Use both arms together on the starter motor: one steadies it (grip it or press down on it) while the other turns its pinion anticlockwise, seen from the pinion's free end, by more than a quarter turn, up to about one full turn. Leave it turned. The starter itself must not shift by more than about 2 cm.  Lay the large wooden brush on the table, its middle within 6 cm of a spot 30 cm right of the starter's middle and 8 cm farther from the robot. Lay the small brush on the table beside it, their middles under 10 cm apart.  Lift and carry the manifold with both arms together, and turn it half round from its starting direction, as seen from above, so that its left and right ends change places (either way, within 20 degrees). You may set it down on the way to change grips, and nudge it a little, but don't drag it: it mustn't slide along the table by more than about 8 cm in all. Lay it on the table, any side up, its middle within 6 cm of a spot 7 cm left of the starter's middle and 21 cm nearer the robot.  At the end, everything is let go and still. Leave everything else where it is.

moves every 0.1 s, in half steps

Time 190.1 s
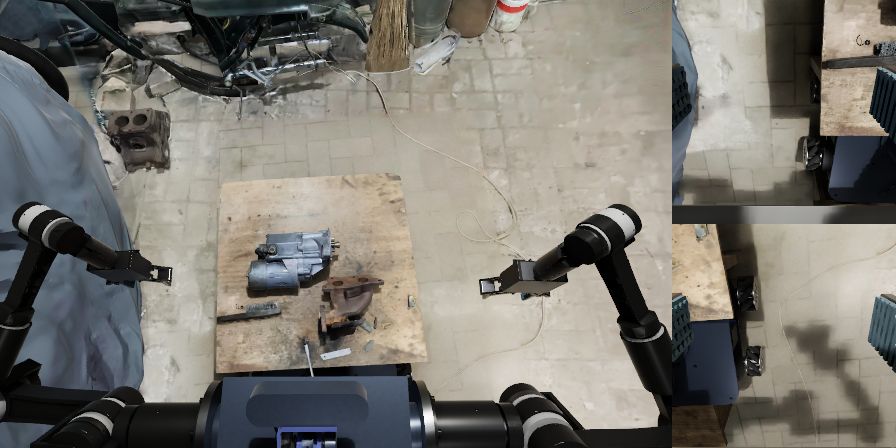C568 R591744303499600499600501497084 L373756313500600501600500505085

R489506501
R482510500
R480512499
R479512501
R479512501
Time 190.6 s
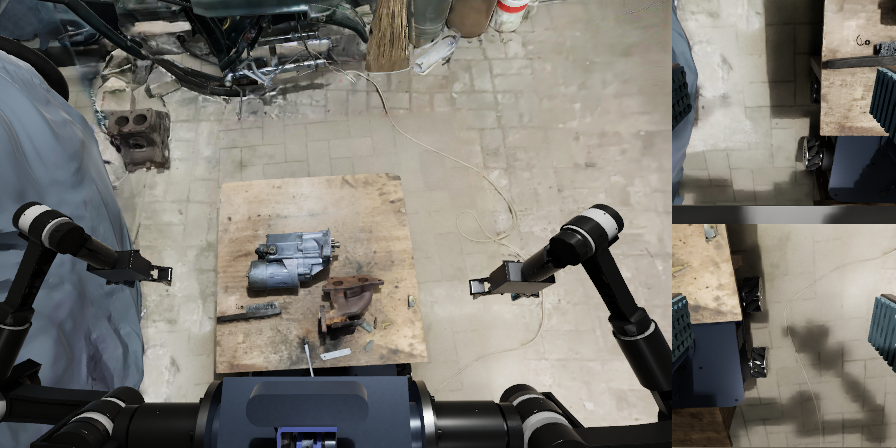C568 R586746303498600499600501497084 L373756313500600501600500505085

R490508500
R489508501500496500500
R480510502500494503500
R479512501500492503500
R479512501499492502500
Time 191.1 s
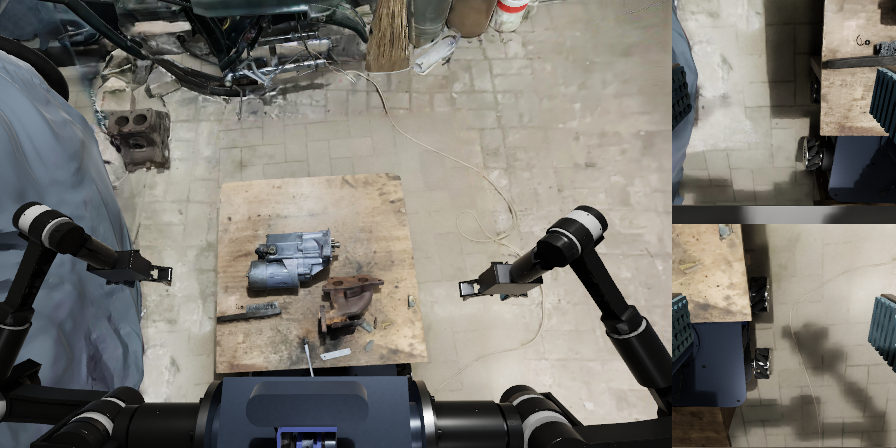C568 R581749303497600499600503501084 L373756313500600501600500505085

R479512501499494502500
R479512501502494501500
R479512501502492501500
R484510500499494502500
R484510500499494502500
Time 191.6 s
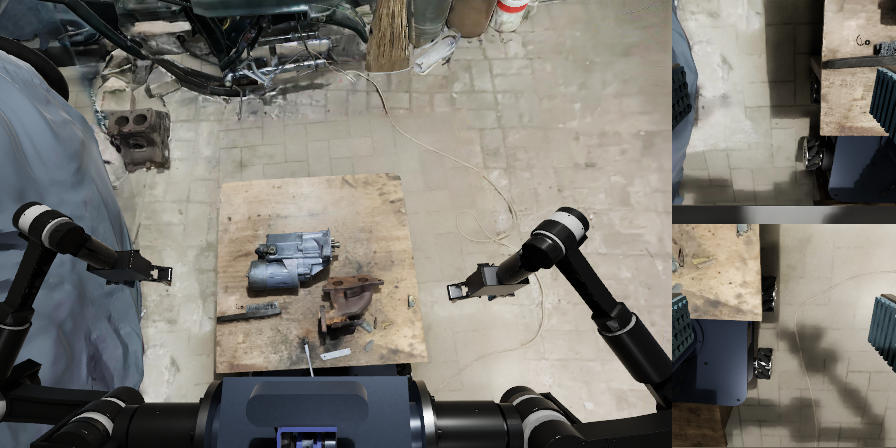C568 R574752303495600499600505508084 L373756313500600501600500505085

R480512502502492501500
R479512501502492501500
R479512501500492503500
R479512501500492503500
R480512502500492503500
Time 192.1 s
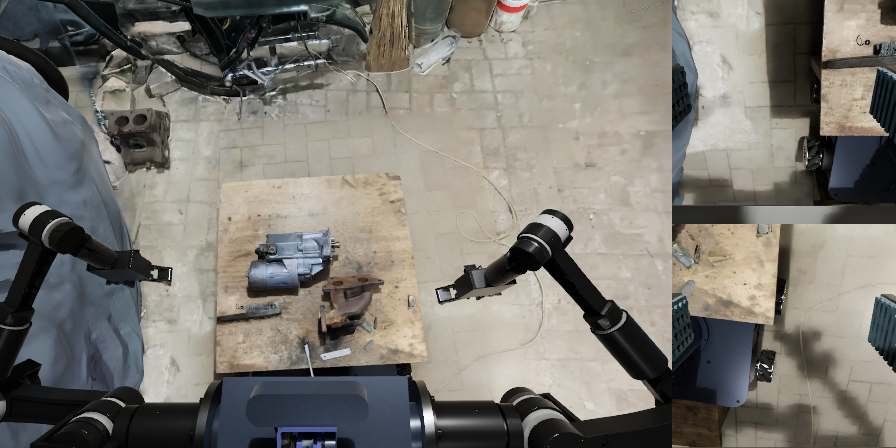C568 R567755303492600500598508516084 L373756313500600501600500505085

R479512501500492503500
R483510502502494501500
R483512502502492501500
R480512502502492501500
R480512502502492501500
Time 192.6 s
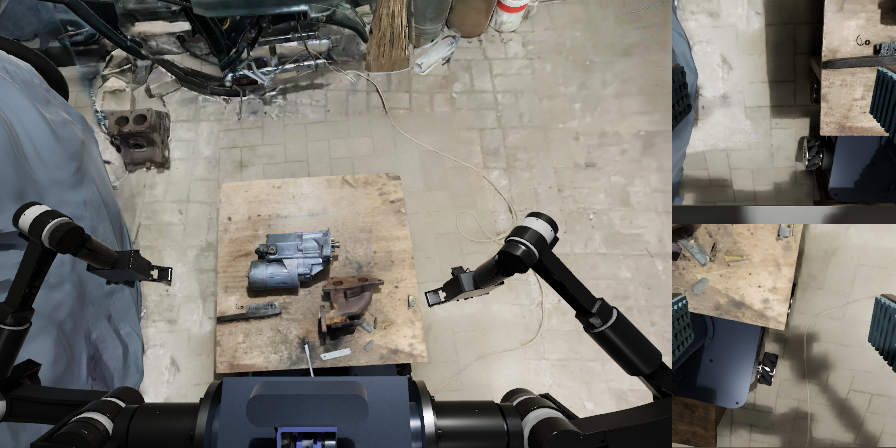C568 R560758303489599500597511523084 L373756313500600501600500505085

R479512504500492503500
R477512502500492503500
R479514501502492501500
R479514501502492501500
R483510502502492501500
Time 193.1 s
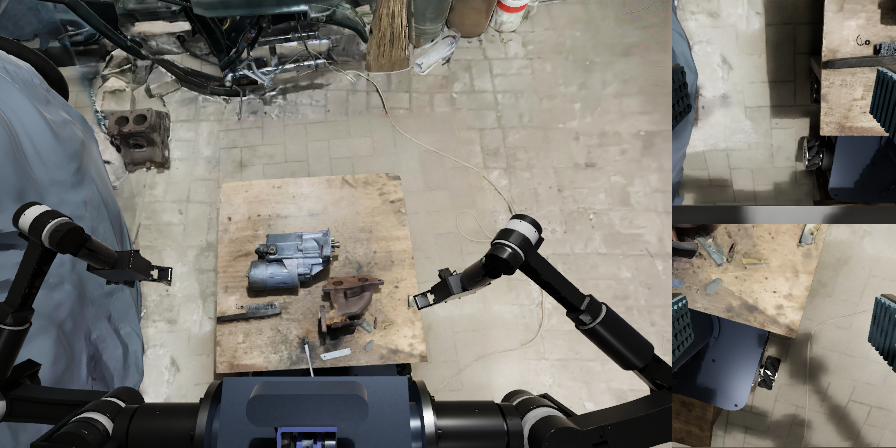C568 R554760303487599500595513530084 L373756313500600501600500505085

R485510503502492501500
R480512502502492501500
R479512501502492501500
R480512502500492503500
R479514504502492504500
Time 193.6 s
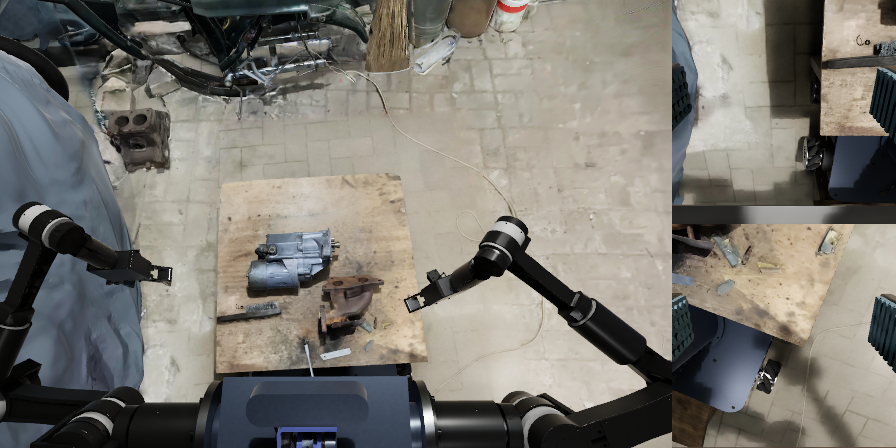C568 R547763303484599500591515538084 L373756313500600501600500505085

R479514504503492503500
R479512501502492501500
R483510502502494501500
R485510503502494501495
R480512502502492501495
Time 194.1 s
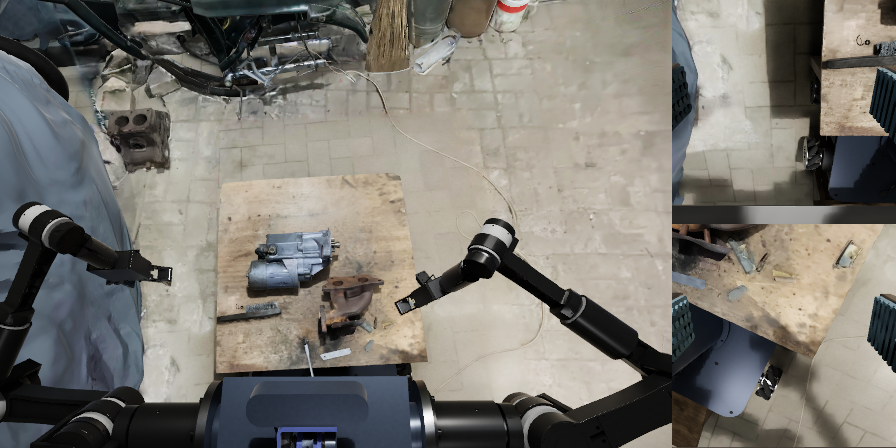C568 R541766303481598500588517544081 L373756313500600501600500505085

R477514502503492503500
R479514504503492503500
R479512504502492501500
R479512504502492501500
R479514504503490503500
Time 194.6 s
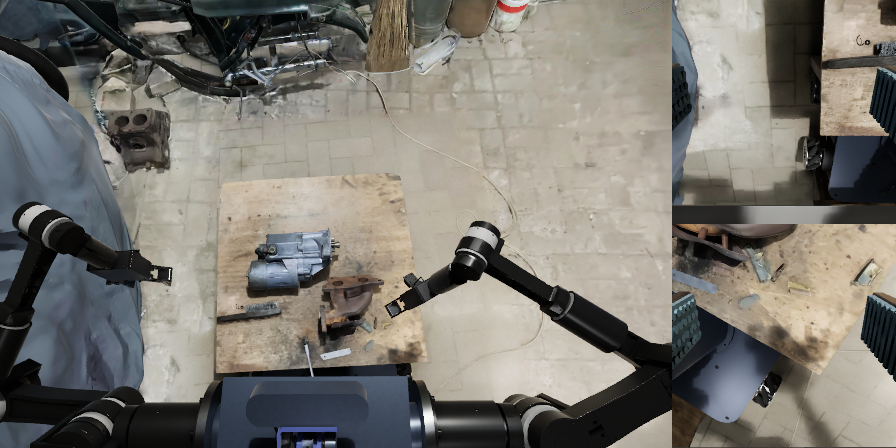C568 R535769303479598500584518551078 L373756313500600501600500505085

R483512502502492501500
R483510502502494501500
R479512504503492503500
R479514504502492501500
R479514504502492501500
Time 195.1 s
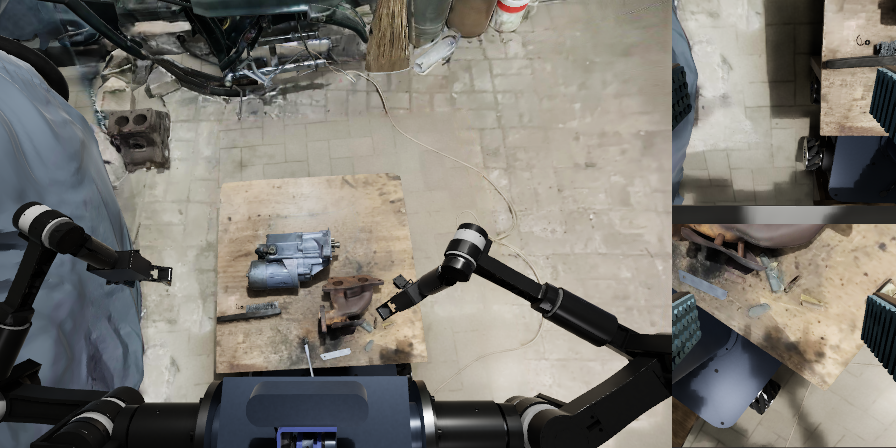C568 R528772303476597500579519558078 L373756313500600501600500505085

R479512504503492503500
R479512504503492503500
R479514504504492501500
R483512502503494500500
R483510502502494501500
